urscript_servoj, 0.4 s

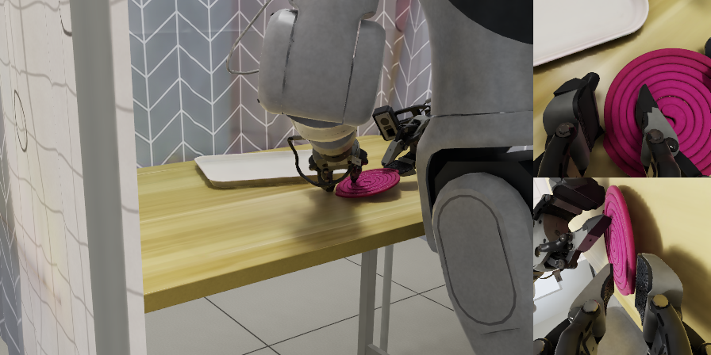R joints -101 -77 89 -103 -22 1 76, 250 -69 38, 11 84 -54, -7 -53 -84, 18. L joints 98 -68 -53 -107 73 -2 -30, 287 10 23, 50 -58 -65, -64 -75 17, 29. Camera -545 736 313, 80 -54 -26, -56 -83 0
servoj([-1.7627, -1.3513, 1.5488, -1.7998, -0.3815, 0.0173, 1.3305]) # right
rq_move(217) # right
servoj([1.7031, -1.1816, -0.9235, -1.8713, 1.2726, -0.0432, -0.5279]) # left
rq_move(194) # left

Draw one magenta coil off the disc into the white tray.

servoj([-1.7449, -1.2804, 1.5267, -1.6885, -0.2128, -0.0918, 1.2831]) # right
rq_move(235) # right
servoj([1.7007, -1.1825, -0.9266, -1.8698, 1.2758, -0.0397, -0.5289]) # left
rq_move(195) # left
